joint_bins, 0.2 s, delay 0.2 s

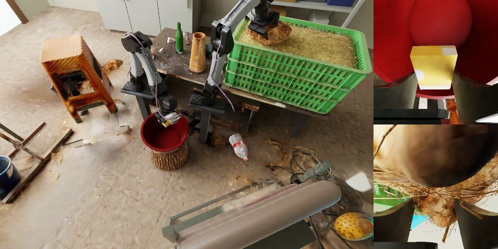R joints -36 95 125 -90 5 -93, 251 -475 804, 35 -37 -86, 73 -47 50, 66. L joints -121 104 36 -6 5 1, -147 10 381, -21 -19 -96, -83 55 8, 56. Camera -767 -314 1318, 55 16 -82, 27 -96 -1

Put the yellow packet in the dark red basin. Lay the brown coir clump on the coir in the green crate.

128 127 128 128 128 128 162 125 167 134 159 127 128 117
